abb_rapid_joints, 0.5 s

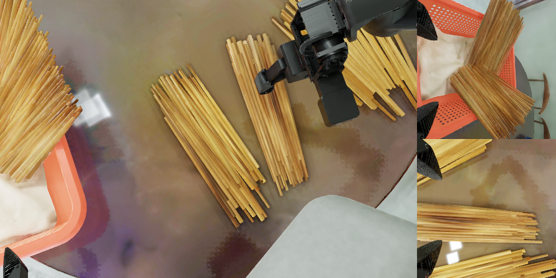R joints -75 -68 92 -113 23 -26 73, 353 -259 99, 1 0 -100, 26 96 1, 92. L joints 20 11 30 -155 -14 75 -56, 373 345 203, 79 -20 -59, -26 -97 -2, 92. Camera 192 33 989, 17 -11 -98, -54 -84 0
T_ROB_R: MoveAbsJ [-75.0,-67.8,92.2,-113.4,23.4,-25.9,72.6], vmax, fine, tool0;
T_ROB_R: g_MoveTo 92.4;
T_ROB_L: MoveAbsJ [19.6,10.6,29.6,-155.0,-14.4,74.8,-55.8], vmax, fine, tool0;
T_ROB_L: g_MoveTo 92.4;

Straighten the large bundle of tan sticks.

T_ROB_R: MoveAbsJ [-75.1,-63.6,91.8,-113.1,21.4,-20.3,75.4], vmax, fine, tool0;
T_ROB_R: g_MoveTo 92.3;
